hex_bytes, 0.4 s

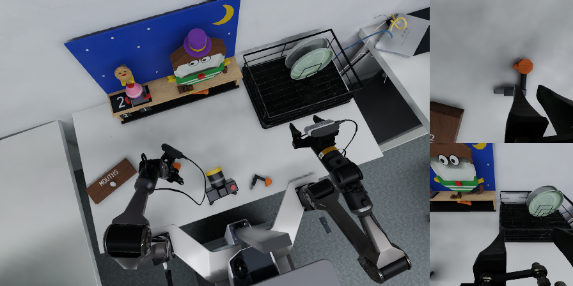R 284 812 301, -27 47 84, 95 -2 32, 75. L -177 1035 181, 9 99 12, 85 -1 -52, 31. Camera 1080, 0 96 28, 100 0 0

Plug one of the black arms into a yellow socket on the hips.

80080080080080080043F8028038AB800800800B17
